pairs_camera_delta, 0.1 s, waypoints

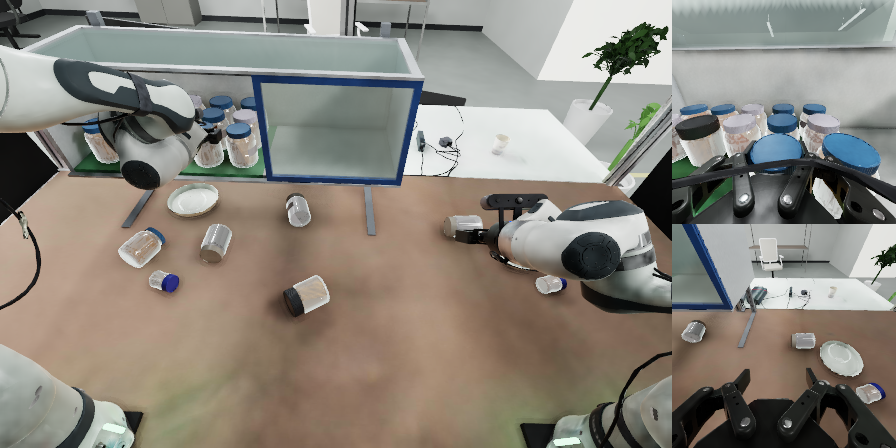R 354 24 789, 0 -6 100, 100 -1 0, 88. L -387 -276 921, -1 -52 85, 100 2 2, 70. Camera 822, 3 -71 -71

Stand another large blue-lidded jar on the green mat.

R: position x=+0 y=+0 z=+0 rotation rx=+0.5 ry=+0.5 rz=-0.2 | L: position x=+2 y=-2 z=+5 rotation rx=+0.0 ry=+0.1 rz=+0.0 grip=-10
